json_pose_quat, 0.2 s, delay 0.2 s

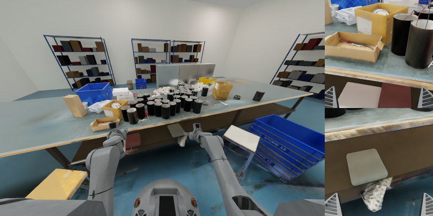R 512 -243 -3, 77 -3 -64, -3 -100 1, 118. L 384 358 142, 76 41 -50, 47 -88 0, 119. Base. Camera -114 23 640, 86 0 -50, 0 -100 0
{"right": {"position": [0.512, -0.243, -0.003], "rotation": [0.013, 0.905, -0.011, 0.425], "gripper": 0.118}, "left": {"position": [0.384, 0.358, 0.142], "rotation": [0.121, -0.841, -0.209, -0.484], "gripper": 0.119}, "base": [0.000, 0.000, 0.000]}

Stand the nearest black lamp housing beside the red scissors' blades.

{"base": [0.019, 0.003, -0.028]}
